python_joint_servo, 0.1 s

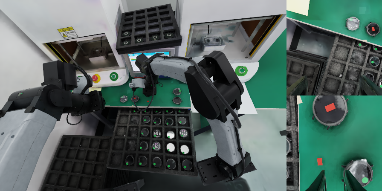R joints 21 125 97 -52 -12 -51, 417 -31 53, 10 25 -96, 96 -28 2, 23. L joints -8 81 78 -60 -3 -5, 334 190 223, 45 -2 -89, -4 -100 0, 60. Camera 59 -1 607, 54 -1 -84, -25 -96 -15
right.servo_j([0.375, 2.184, 1.701, -0.901, -0.201, -0.896])
right.gripper.move(0.023)
left.servo_j([-0.142, 1.417, 1.360, -1.050, -0.048, -0.094])
left.gripper.move(0.060)

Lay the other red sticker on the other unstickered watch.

right.servo_j([0.384, 2.159, 1.627, -0.886, -0.247, -0.941])
right.gripper.move(0.024)
